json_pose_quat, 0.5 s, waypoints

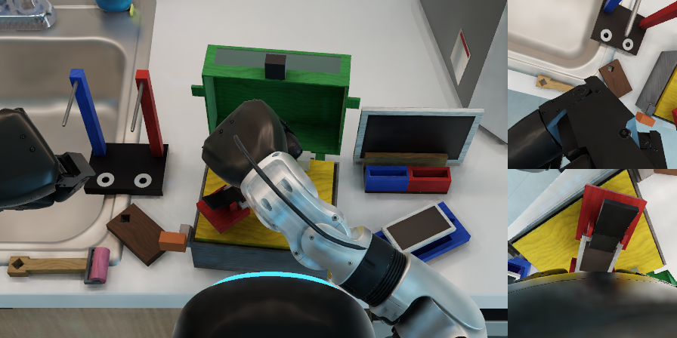R 356 15 100, 17 -17 -97, 59 81 -4, 44, tips -43 56 122, -41 108 117, -61 44 48. L 295 232 149, 16 -13 -98, 33 -93 17, 0, tips 35 86 117, 35 91 113, 60 45 48. Camera -114 -2 757, 59 3 -81, 4 -100 -2
{"right": {"position": [0.356, 0.015, 0.100], "rotation": [0.110, 0.304, 0.945, -0.055], "gripper": 0.044, "thumb": [-0.043, 0.056, 0.122], "index": [-0.041, 0.108, 0.117], "middle": [-0.061, 0.044, 0.048]}, "left": {"position": [0.295, 0.232, 0.149], "rotation": [0.077, 0.980, 0.173, 0.068], "gripper": 0.000, "thumb": [0.035, 0.086, 0.117], "index": [0.035, 0.091, 0.113], "middle": [0.060, 0.045, 0.048]}}

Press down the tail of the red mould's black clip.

{"right": {"position": [0.346, -0.014, 0.095], "rotation": [0.111, 0.493, 0.860, -0.076], "gripper": 0.030}, "left": {"position": [0.296, 0.232, 0.149], "rotation": [0.077, 0.980, 0.172, 0.068], "thumb": [0.035, 0.087, 0.117]}}
